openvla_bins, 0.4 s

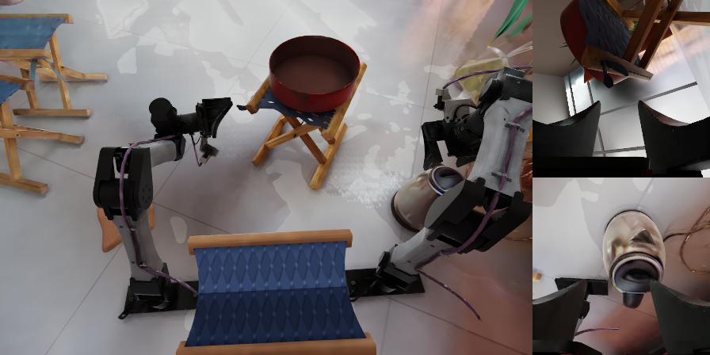R 456 -38 721, -2 29 96, 99 -11 5, 85. L -112 -214 818, 99 -17 3, -4 -6 100, 51. Camera 850, -2 -52 -85

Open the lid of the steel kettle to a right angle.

137 136 128 125 132 132 254 128 128 128 128 128 128 152
